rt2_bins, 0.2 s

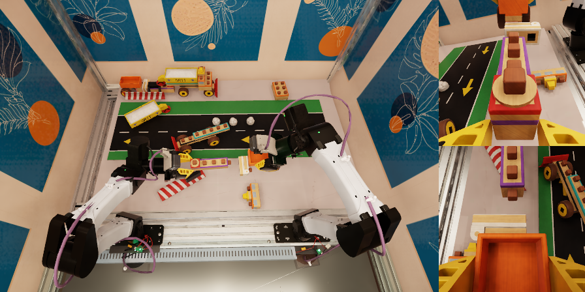R 201 -130 237, 9 69 -72, 98 5 18, 52. L 198 97 178, 10 -97 -22, -98 -6 -19, 31. Camera -166 -1 943, 50 -1 -87, -1 -100 0

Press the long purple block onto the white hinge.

0 128 128 128 128 128 128 225 129 125 127 128 129 128 255
